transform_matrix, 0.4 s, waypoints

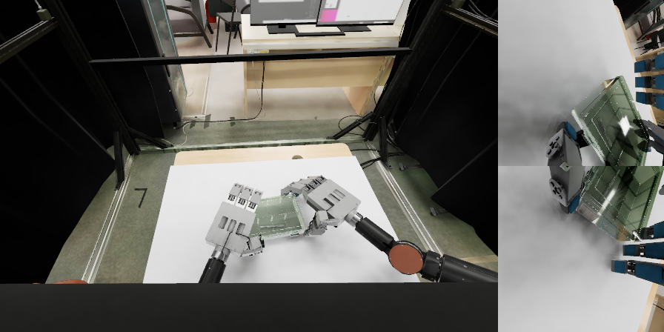R 459 -185 26, -4 5 -100, -100 -6 4, 100, tips -98 -40 148, -153 -186 136, -110 -184 140, -63 -170 138. L 415 6 36, 18 4 -98, 97 18 18, 139, tips -101 36 147, -154 200 130, -123 216 130, -92 230 129. Base. Head 0 50. Camera 129 -1 701, 64 1 -77, 0 -100 -1
right matrix: 0.056 -0.998 -0.042 0.459 -0.997 -0.058 0.052 -0.185 -0.055 0.039 -0.998 0.026; gripper: 0.100; thumb: -0.098 -0.040 0.148; index: -0.153 -0.186 0.136; middle: -0.110 -0.184 0.140; ring: -0.063 -0.170 0.138
left matrix: -0.189 0.965 0.180 0.415 0.982 0.184 0.043 0.006 0.008 0.185 -0.983 0.036; gripper: 0.139; thumb: -0.101 0.036 0.147; index: -0.154 0.200 0.130; middle: -0.123 0.216 0.130; ring: -0.092 0.230 0.129
base: 0.000 0.000 0.000
head: 0.001 0.874

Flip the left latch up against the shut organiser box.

right matrix: 0.050 -0.997 -0.053 0.459 -0.997 -0.053 0.064 -0.185 -0.067 0.050 -0.997 0.025; gripper: 0.095; thumb: -0.099 -0.041 0.148; index: -0.153 -0.187 0.136; ring: -0.062 -0.170 0.138
left matrix: -0.180 0.967 0.180 0.413 0.984 0.178 0.027 0.006 -0.006 0.182 -0.983 0.044; middle: -0.123 0.215 0.130; ring: -0.092 0.229 0.129
head: 0.000 0.872
